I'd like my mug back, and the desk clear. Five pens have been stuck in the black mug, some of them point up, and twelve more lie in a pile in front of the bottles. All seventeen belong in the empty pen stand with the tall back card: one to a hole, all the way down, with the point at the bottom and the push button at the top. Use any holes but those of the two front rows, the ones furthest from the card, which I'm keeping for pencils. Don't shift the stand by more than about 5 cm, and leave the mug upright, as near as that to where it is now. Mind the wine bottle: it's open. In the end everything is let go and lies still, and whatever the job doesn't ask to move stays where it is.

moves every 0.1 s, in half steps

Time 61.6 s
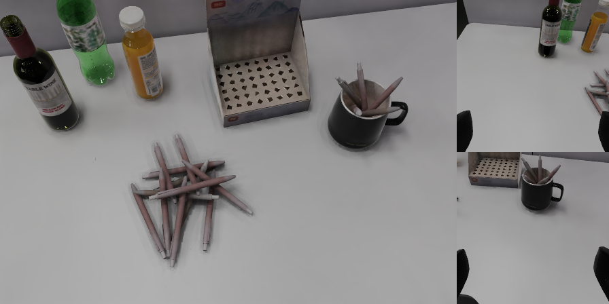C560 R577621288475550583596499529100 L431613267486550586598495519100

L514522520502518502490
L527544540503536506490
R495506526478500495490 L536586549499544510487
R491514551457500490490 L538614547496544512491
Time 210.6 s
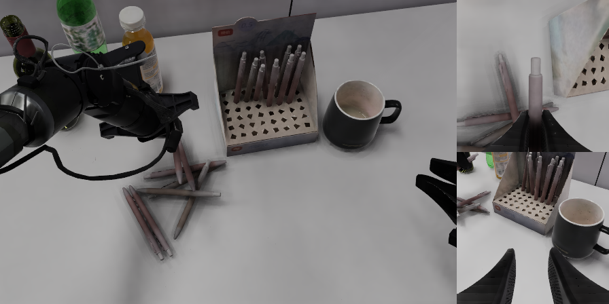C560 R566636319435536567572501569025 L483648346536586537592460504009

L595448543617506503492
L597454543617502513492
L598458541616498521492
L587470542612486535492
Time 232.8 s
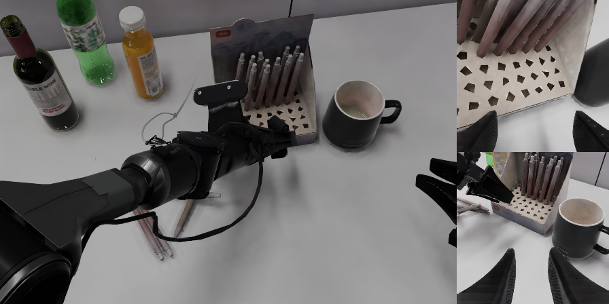C560 R566636319435536567572501569025 L517656346545567558588455483059

L496512497
L496510497
L496510497
L498510498
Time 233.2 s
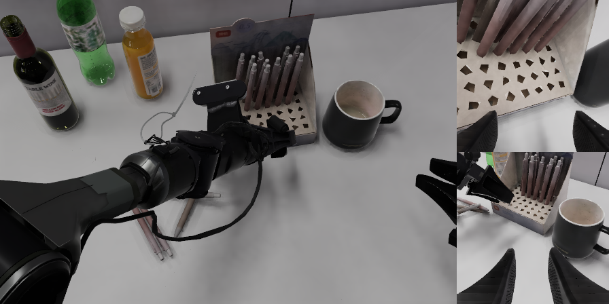C560 R566636319435536567572501569025 L516656346546567558588454484059

L498508498
L498506498
L498504498
hold
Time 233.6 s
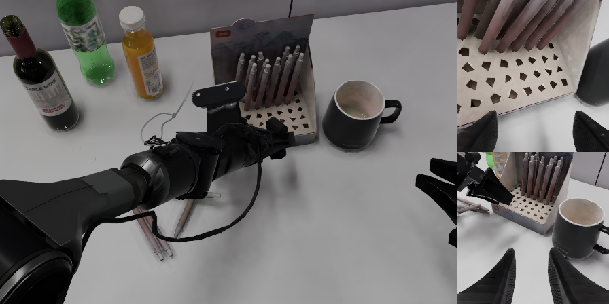C560 R566636319435536567572501569025 L516657346546568558588455484059

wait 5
L514526486490502497500
L530516484487508494500
L528510488489508494500
L521496495494506497500
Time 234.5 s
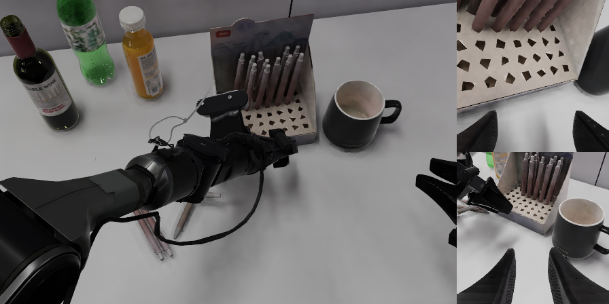C560 R566636319435536567572501569025 L518661343549570552586451486059

L514488502
L509486505
L507486507
L507486507
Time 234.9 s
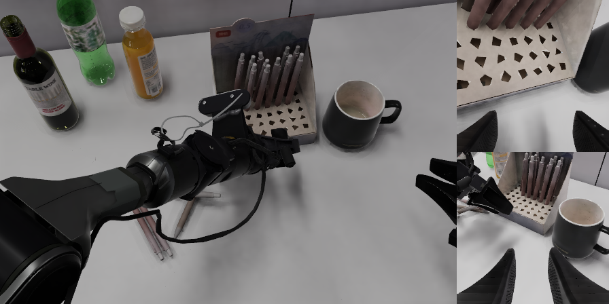C560 R566636319435536567572501569025 L519660343549571551586451486059

L507488505
L506494503
L504496501
hold
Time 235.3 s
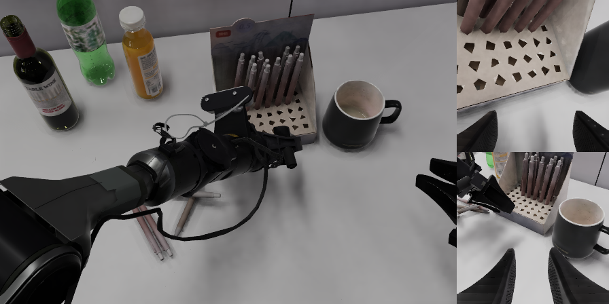C560 R566636319435536567572501569025 L520660344550570551586451484059

hold
hold
hold
hold
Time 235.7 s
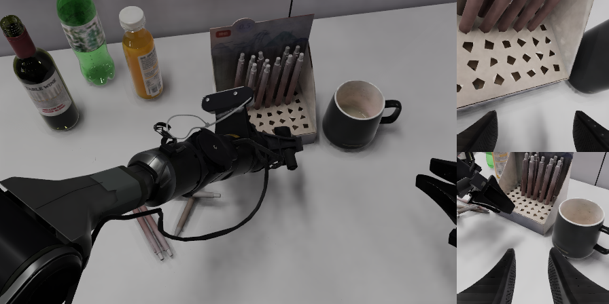C560 R566636319435536567572501569025 L520660344550570551586451484059

hold
hold
L504502497490506497500
L509504493480510495500
L507510493473508503500
